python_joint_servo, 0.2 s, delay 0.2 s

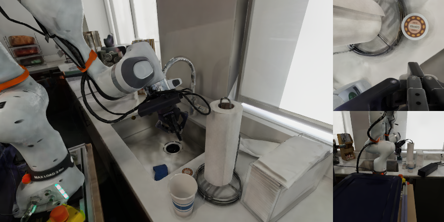R joints 0 -11 -15 -157 -52 156 -26, 428 -125 165, 22 -34 -91, -80 48 -37, 1. Camera 195 -562 550, 35 80 -48, 90 -43 -8
arm.servo_j([-0.008, -0.199, -0.254, -2.737, -0.909, 2.728, -0.459])
arm.gripper.move(0.001)

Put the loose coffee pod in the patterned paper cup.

arm.servo_j([-0.064, -0.147, -0.269, -2.778, -1.319, 2.778, -0.820])
arm.gripper.move(0.000)
